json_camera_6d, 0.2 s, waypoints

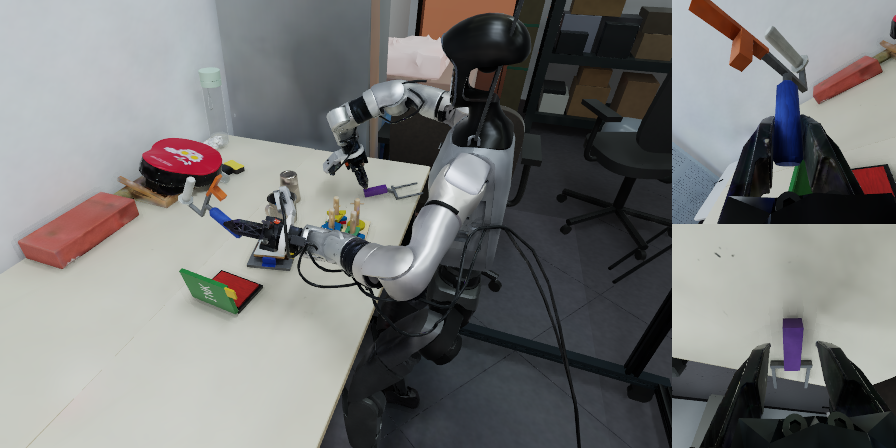R 78 -117 1192, 34 77 55, -10 -55 83, 39. L -193 2 782, -97 -23 5, 4 7 100, 20. Camera 627, 0 -82 -57
{"right": {"position": [0.078, -0.117, 1.192], "rotation": [-0.936, 0.337, 0.105, -0.104, -0.549, 0.830], "gripper": 0.039}, "left": {"position": [-0.193, 0.002, 0.782], "rotation": [0.232, -0.971, 0.056, 0.038, 0.066, 0.997], "gripper": 0.020}}

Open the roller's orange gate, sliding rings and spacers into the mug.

{"right": {"position": [0.081, -0.120, 1.195], "rotation": [-0.931, 0.345, 0.118, -0.104, -0.561, 0.821], "gripper": 0.040}, "left": {"position": [-0.192, -0.001, 0.782], "rotation": [0.240, -0.970, 0.047, 0.038, 0.058, 0.998], "gripper": 0.008}}
